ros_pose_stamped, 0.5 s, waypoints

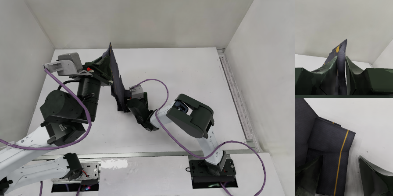R 359 48 25, 90 24 -37, 25 -97 -2, 66. L 265 120 462, 95 -13 29, -22 -92 33, 12. Camera -107 2 856, 50 -3 -87, -3 -100 1
right_pose: {position: {x: 0.3589, y: 0.0484, z: 0.0252}, orientation: {x: -0.820, y: -0.099, z: -0.557, w: 0.080}}
right_gripper: {position: 0.0661}
left_pose: {position: {x: 0.2652, y: 0.1205, z: 0.4620}, orientation: {x: 0.593, y: 0.067, z: 0.778, w: 0.194}}
left_gripper: {position: 0.0115}

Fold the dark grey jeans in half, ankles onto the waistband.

right_pose: {position: {x: 0.3566, y: 0.0449, z: 0.0186}, orientation: {x: -0.824, y: -0.106, z: -0.551, w: 0.070}}
right_gripper: {position: 0.0660}
left_pose: {position: {x: 0.2652, y: 0.1204, z: 0.4623}, orientation: {x: 0.593, y: 0.068, z: 0.779, w: 0.194}}
left_gripper: {position: 0.0000}
